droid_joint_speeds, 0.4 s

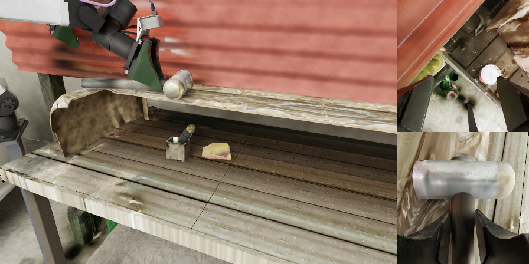R joints 20 105 98 -34 45 30, 484 -184 244, 75 -47 -47, -52 -85 2, 32. L joints 17 58 75 -50 14 10, 276 295 309, 84 0 -54, 0 -100 -1, 87. Camera 337 -847 408, 32 85 -41, 94 -35 0

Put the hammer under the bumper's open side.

[0.01, 0.09, 0.21, -0.23, 0.00, -0.01, 1.00, 0.00, 0.00, 0.00, 0.00, 0.00, 0.00, 0.00]
